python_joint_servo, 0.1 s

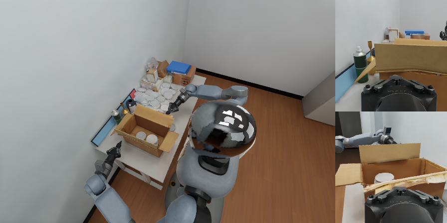R joints -113 22 66 99 57 12 -68, 342 -309 193, 37 88 -31, 92 -39 0, 0. L joints 31 -58 -6 -87 -24 20 62, 532 0 183, 21 -93 -29, -98 -21 -1, 0. Camera 78 240 1071, 24 -55 -80, -92 -40 0
right.servo_j([-1.972, 0.391, 1.153, 1.720, 0.989, 0.205, -1.178])
right.gripper.move(0.000)
left.servo_j([0.539, -1.011, -0.103, -1.523, -0.410, 0.350, 1.088])
left.gripper.move(0.000)

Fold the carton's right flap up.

right.servo_j([-1.984, 0.407, 1.201, 1.753, 0.986, 0.168, -1.184])
left.servo_j([0.508, -1.025, -0.085, -1.464, -0.402, 0.333, 1.110])
